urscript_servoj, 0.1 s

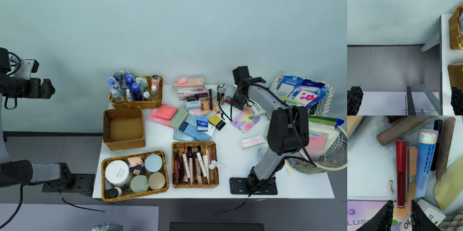R joints 11 103 74 -45 11 -49, 385 -360 72, 29 -14 -95, 80 -51 32, 22. L joints 12 76 98 -84 7 10, 275 442 303, 48 -1 -88, 0 -100 1, 94. Camera -153 -43 950, 46 -1 -89, 2 -100 2
servoj([0.1857, 1.7990, 1.2898, -0.7906, 0.1915, -0.8614]) # right
rq_move(195) # right
servoj([0.2127, 1.3298, 1.7168, -1.4581, 0.1146, 0.1812]) # left
rq_move(0) # left

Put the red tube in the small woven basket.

servoj([0.1768, 1.8326, 1.2455, -0.6943, 0.1930, -0.9048]) # right
